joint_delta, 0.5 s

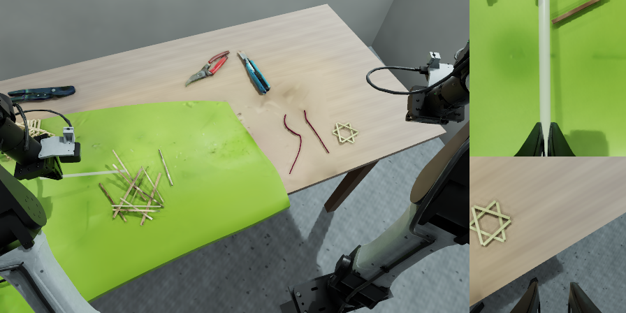R joints -46 103 90 -60 -7 -20, 296 -506 163, 30 -13 -95, -41 -91 -1, 22. L joints 17 138 124 -84 6 107, 420 340 69, -10 -14 -99, -99 -1 10, 6. Camera 0 8 717, 48 -13 -87, -26 -96 0

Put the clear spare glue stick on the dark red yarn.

R500500500500500500501 L529550670414554513495
